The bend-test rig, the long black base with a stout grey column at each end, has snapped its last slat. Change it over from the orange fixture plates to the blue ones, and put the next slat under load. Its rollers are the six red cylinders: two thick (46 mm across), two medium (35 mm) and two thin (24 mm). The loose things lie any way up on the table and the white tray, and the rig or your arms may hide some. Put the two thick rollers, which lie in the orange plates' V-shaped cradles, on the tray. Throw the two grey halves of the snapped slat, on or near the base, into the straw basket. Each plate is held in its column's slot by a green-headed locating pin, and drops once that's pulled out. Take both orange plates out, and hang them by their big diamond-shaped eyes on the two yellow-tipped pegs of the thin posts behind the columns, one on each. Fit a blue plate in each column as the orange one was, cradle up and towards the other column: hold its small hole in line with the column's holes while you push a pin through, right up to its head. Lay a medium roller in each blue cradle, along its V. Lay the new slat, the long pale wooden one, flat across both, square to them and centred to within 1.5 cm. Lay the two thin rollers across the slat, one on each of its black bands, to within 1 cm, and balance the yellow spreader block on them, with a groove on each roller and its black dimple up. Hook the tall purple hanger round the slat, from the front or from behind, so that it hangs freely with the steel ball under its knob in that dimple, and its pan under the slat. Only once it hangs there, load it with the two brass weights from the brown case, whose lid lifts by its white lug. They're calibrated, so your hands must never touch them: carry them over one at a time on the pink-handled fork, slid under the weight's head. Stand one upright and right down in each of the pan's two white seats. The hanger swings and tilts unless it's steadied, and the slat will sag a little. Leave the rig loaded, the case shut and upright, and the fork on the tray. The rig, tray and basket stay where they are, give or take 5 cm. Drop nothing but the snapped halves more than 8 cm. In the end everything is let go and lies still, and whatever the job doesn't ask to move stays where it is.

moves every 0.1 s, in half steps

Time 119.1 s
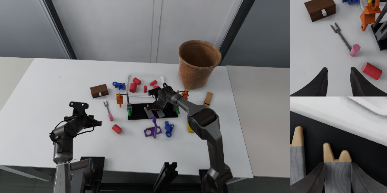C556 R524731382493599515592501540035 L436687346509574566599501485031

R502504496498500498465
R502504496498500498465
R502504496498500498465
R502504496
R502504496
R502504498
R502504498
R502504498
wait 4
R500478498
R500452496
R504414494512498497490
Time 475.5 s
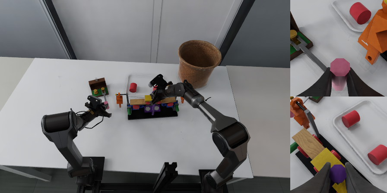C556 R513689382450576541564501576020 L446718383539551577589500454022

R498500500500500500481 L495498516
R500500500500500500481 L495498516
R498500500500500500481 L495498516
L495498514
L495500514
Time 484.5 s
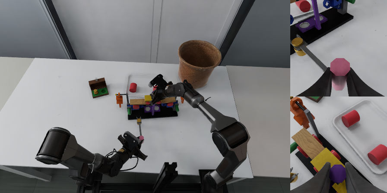C556 R513689382451577541565501576020 L500710327554549569578502438022

L562480533504508502490
L543486520504508502490
L533488518502508502490
L529490520502506502490
L529490522502506500490
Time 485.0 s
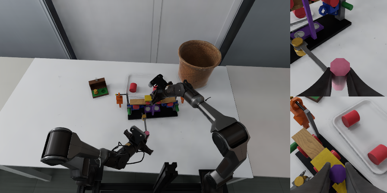C556 R513689382451577541565501576020 L506708332554550568578502437022

L527490521504506500490
L525490517504506500490
L521490515502506500490
L519492515
L517492517502506500490
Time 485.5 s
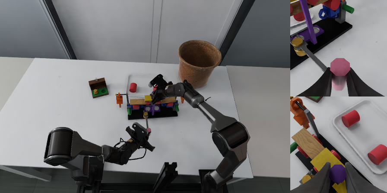C556 R513689382451577541565501576020 L508708336554550568577503436022

L517492515504506500490
L517492509504504498490
L514492505
L514492503
L512490503
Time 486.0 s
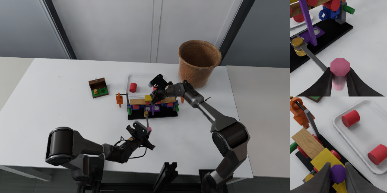C556 R513689382451577541565501576020 L508708337554550567577503436022

L512490501
L512490501
L512490501
L512490501
L512490501
L512490503
L510492501
L508496502
L504498502
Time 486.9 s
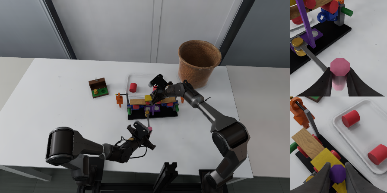C556 R513689382451577541565501576020 L509707337555549567576503435022

L504498502
L504496502
L504496502
L504496502
L504496502
L504498502
L504498502
L504498502
L504496502
L504496502
L504496502
L504496502
L505496512
L505496524
L506498530
L506500530496502500490
L506502530
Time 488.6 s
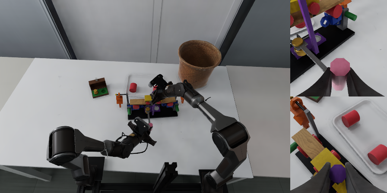C556 R513689382451577541565501576020 L510706343555549567576503435022

L506502530
L505502520
L503502516
L503502514
L501504516
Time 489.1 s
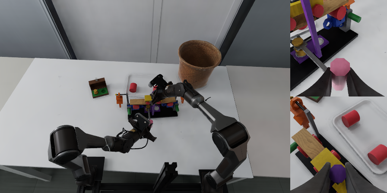C556 R513689382451577541565501576020 L510707347556550567576502435022

L501502514498502498490
L501502514
L503502514496500500490
L503502514
L503500510
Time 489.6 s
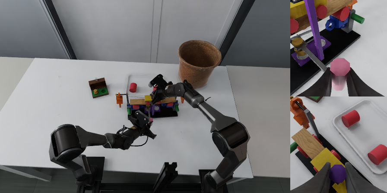C556 R513689382451577541565501576020 L511707350556550566576501435022

L500500504
hold
hold
hold
L500504500
L500508498
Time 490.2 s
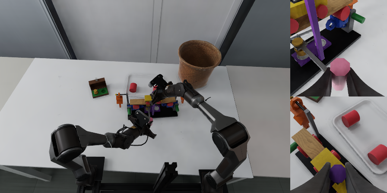C556 R513689382451577541565501576020 L511708351556551565576501435022

L498510498
L496510498
L496508498
L494506500
L494504500
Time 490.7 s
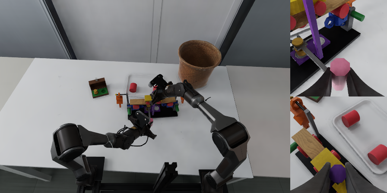C556 R513689382451577541565501576020 L511709350556551565575501434022

L496502500
L494502500
L494502500
L494502500
L494502500
L494502500
L494502500
L494502500
L496502500
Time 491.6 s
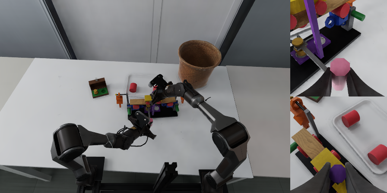C556 R513689382451577541565501576020 L510709350556551565576501434022

hold
hold
hold
L498502498
L498504496
hold
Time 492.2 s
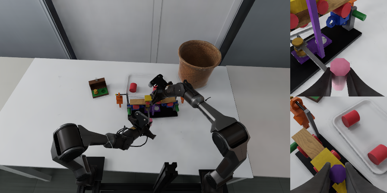C556 R513689382451577541565501576020 L510709351556551566576501435022

hold
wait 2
L502500498
L504500498500502498490
hold
hold
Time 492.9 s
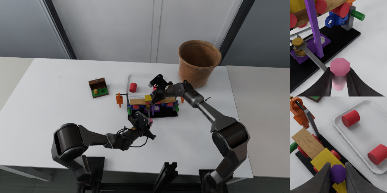C556 R513689382451577541565501576020 L510710350557550565575500434022

hold
hold
hold
hold
L498500502500498500490
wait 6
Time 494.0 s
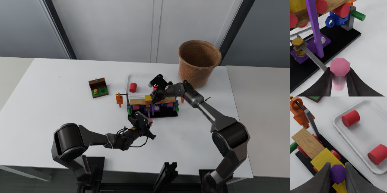C556 R513689382451577541565501576020 L510710350556550566576500435022

hold
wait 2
L500502500
L500506500
L500508500
L500508498
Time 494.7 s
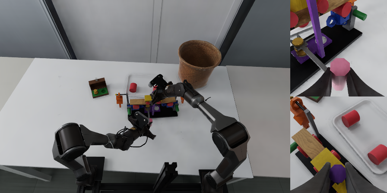C556 R513689382451577541565501576020 L510710351556550566576501435022

L500508496
L500506496
L500506496
L500506496
L500504496
L500504496
L500506496
L500506496
L500506496
L500506496
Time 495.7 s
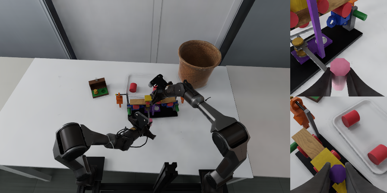C556 R513689382451577541565501576020 L510710351556550567576501435022

L500504496
L498504496
L498504498
L500504498
hold
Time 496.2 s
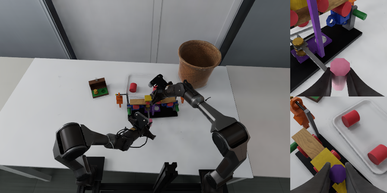C556 R513689382451577541565501576020 L510711351556550566576501435022

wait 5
L500506498
L500508498
L500512498
L498512498
L498510498
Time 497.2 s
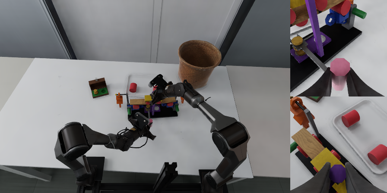C556 R513689382451577541564501576020 L510712350556550566576501435022

L496508498
L496506498
L496504500
L496504500
L498504498
L498504498
L498504498
L496504498
L498504498
L498504498
L496504500
L496504500
L496504498
L498504498
L498504498
L496504498
L496504498
L496504500
L496504500
L498504498
L498504498
L498504498
L498504498
L498504498
L496506494
L495508490
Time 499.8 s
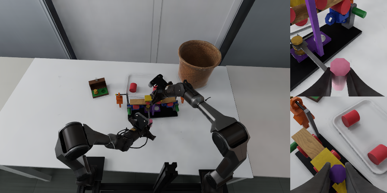C556 R513689382451577541564501576020 L510712350556550566576501435022

L497508484
L497508482
L497506482
L497504482
L497504482
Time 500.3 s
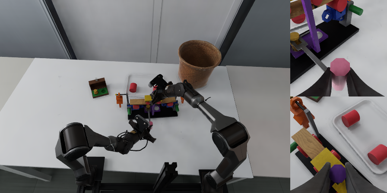C556 R513689382451577541564501576020 L511713347556550566576500435022

L497502482
L497502482
L497500482
L497500476
L494498472
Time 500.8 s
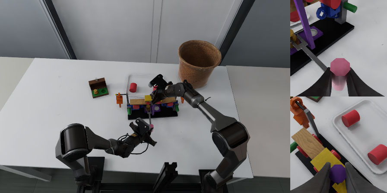C556 R513689382451577541564501576020 L512713343557550565575501434022

L496498462
L495496454
L495496450
L493496450
L464504458498496500490
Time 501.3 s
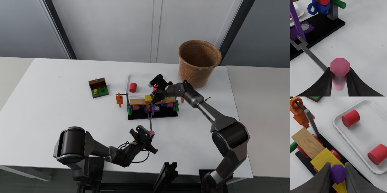C556 R513689382451577541564501576020 L512713333557550565575501434022

L436510465
L435512478498494500490
L429514486498484500490
L421514492498476498490
L414516499498470498490
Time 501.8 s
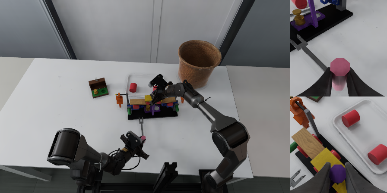C556 R513689382451577541564501576020 L499715328552550569579502439022

L411514519498462498490
L412510537498458498490
L432506534498466498490
L436506544498468500490
L435504558498466500490
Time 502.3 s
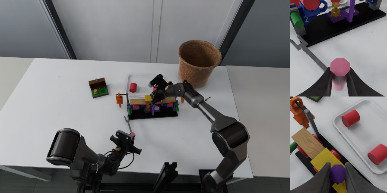C556 R513689382451577541564501576020 L486716335535550579591501459022

L433504564500464500490
L438504566498470500490
L444504567498478500490
L444506569498482500490
L460508546496488500490
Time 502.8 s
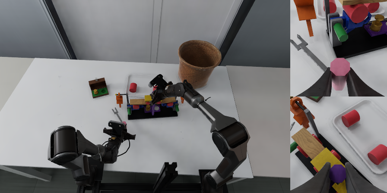C556 R513689382451577541564501576020 L474715350519548585598501478022

L462508544496494500490
L459508550
L457506552
L455504549496506500490
L451504549498508500490
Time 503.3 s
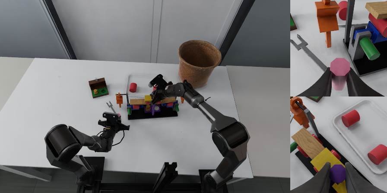C556 R513689382451577541564501576020 L465715362517549586598501480021

L442502541498510500490
L440502531496510500490
L441506517494512502490
L442504509494512500490
L446502501496516500490
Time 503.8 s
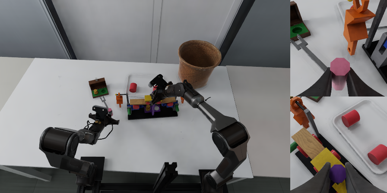C556 R513689382451577541564501576020 L452715369522549584596501474021

L450502497496518500490
L454502493498520500490
L458500494500522500490
L458502502500522500490
L458504506500522500490
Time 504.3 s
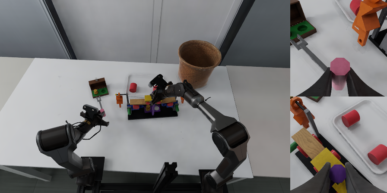C556 R513689382451577541564501576020 L442716369534551579592501460021

L472502506500516498490
L481502513500508498490
L485504519
L485504525
L485502523500500498490
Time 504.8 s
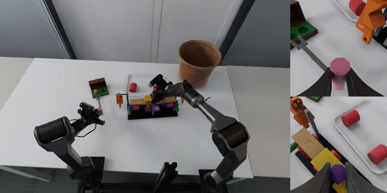C556 R513689382451577541564501576020 L438717371539551577589501454021

L487502519
L489502519
L489502519
L489502519
L491502517
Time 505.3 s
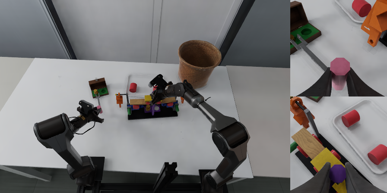C556 R513689382451577541564501576020 L437717375540550576588501453021

L495502510
L496500506
L496500504
L496500504
L496500504
L496500504
L496500504
L496500504
L496500502
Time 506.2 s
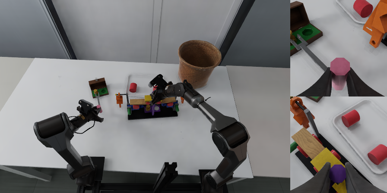C556 R513689382451577541564501576020 L436717376540550577588501453021

L496500502
L496500502
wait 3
L496506500500496500490
L494510500498494502490
L496510498
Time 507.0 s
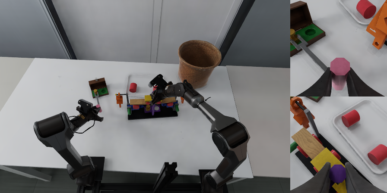C556 R513689382451577541564501576020 L435717377538550578590500456022

L500508496
L502508494
L502508492
L502508492
L502508492
L502508492
L502508492
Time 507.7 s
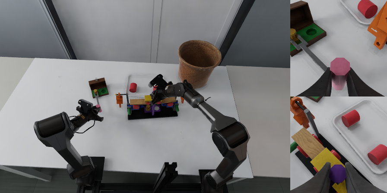C556 R513689382451577541564501576020 L435718377538550578590501456022

L502506494
L500504496
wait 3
L500500504
L499500510500502500490
L497500512
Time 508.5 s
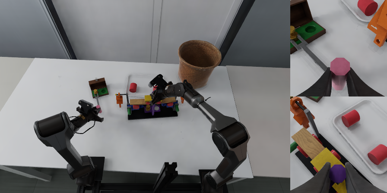C556 R513689382451577541564501576020 L435719376537551577590501456022

L495498516
L495496520
L497496516
L499496512
L500498508
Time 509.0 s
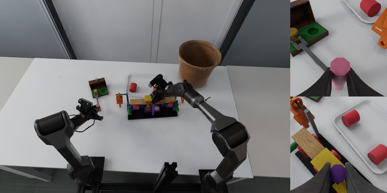C556 R513689382451577541564501576020 L434719378537551577590501456022

L500498506
L500496504
L500496504
L500496504
L500496504
L500498504
L500498504
L500498504
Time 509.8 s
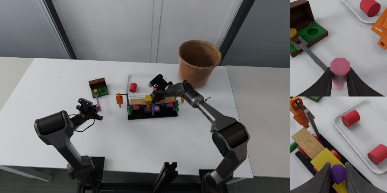C556 R513689382451577541564501576020 L434719379538551577590501456022

hold
hold
L500498504
L500496504
L500498504
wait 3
L498498504
L498498508
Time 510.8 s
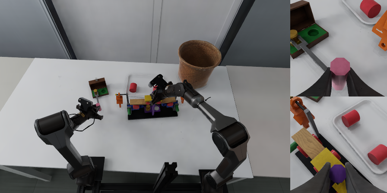C556 R513689382451577541564501576020 L434718380538551577590501456022

L497500510
L497500510
L497500510
L497500510
L497500510
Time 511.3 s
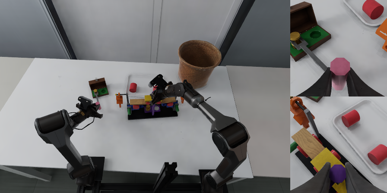C556 R513689382451577541564501576020 L433718382538551577590501456022

L497500510
L497500510
L497500510
L497500510
L497500512502502500490
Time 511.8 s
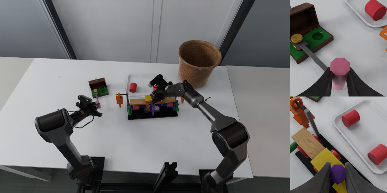C556 R513689382451577541564501576020 L433719384538551577590501456022

L496500508
L498500504
hold
L502496502
L502488502
L502480502504500500490
